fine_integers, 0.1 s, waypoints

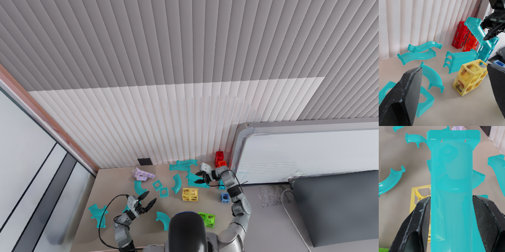R 339 -59 158, 13 87 -48, 95 -24 -18, 39. L 260 184 183, 66 -74 -7, -71 -66 25, 61. Camera -47 -11 1051, 66 -4 -75, -10 -99 -3
33950,-5926,15825,-18065,-12573,-8960,3925,26034,18448,18308,18123,-5529,15038,6066

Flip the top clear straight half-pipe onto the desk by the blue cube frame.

33384,-5566,17388,-17297,-12055,-9590,0,26638,16851,18617,17760,-5656,14955,6022
